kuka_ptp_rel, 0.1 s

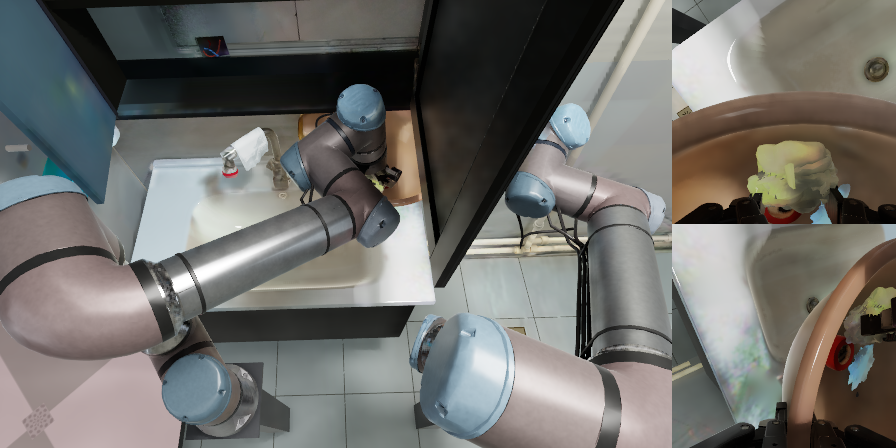R joints 64 -107 126 -114 -53 -2, 458 -203 249, 34 50 -80, 25 77 59, 16. L joints 35 -89 107 -122 -84 -22, 441 -49 238, 22 -14 -97, 53 85 0, 50. Camera -98 32 1008, 48 1 -88, -2 -100 -2

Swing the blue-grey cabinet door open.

R: GRIP(0.0)
L: PTP_REL {A1 0.02, A2 0.05, A3 -0.11, A4 0.19, A5 -0.07, A6 0.03}
L: GRIP(71.8)
